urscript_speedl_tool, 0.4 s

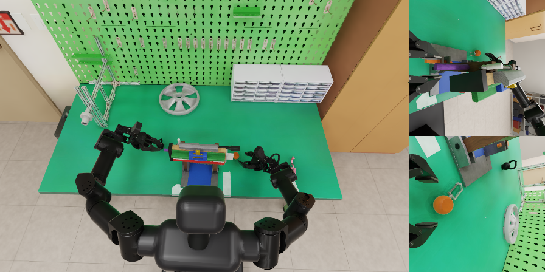R 232 1377 718, -69 50 52, 61 0 80, 69. L -255 1179 686, 86 50 -7, -8 0 -100, 29. Camera 1428, 0 84 54, 100 0 0

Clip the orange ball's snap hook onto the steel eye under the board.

speedl(in_tool([-0.005, 0.010, 0.065, 0.01, -0.02, -0.03]), a=5) # right
rq_move(90) # right
speedl(in_tool([0.000, 0.000, 0.000, 0.00, 0.00, 0.00]), a=5) # left
rq_move(186) # left
